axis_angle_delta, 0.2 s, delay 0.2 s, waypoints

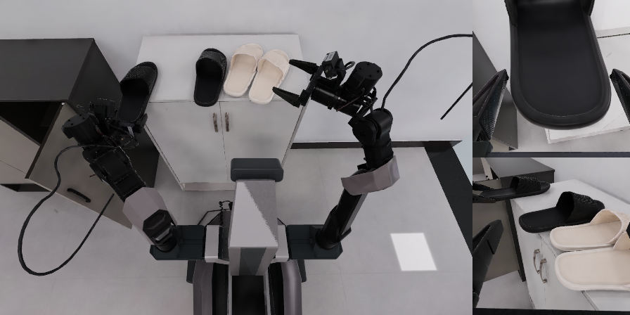R 303 -84 633, 48 87 6, 87 -48 0, 106. L 291 373 491, 94 -14 -32, -15 -99 1, 92. Camera -166 48 1080, 46 0 -89, -1 -100 0

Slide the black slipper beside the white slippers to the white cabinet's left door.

right position: -0.1 0.0 0.1; rotation: 0.47 -0.70 -0.54 0.1
left position: -1.5 0.0 1.0; rotation: 0.23 0.07 0.97 0.4; gripper: 9.3
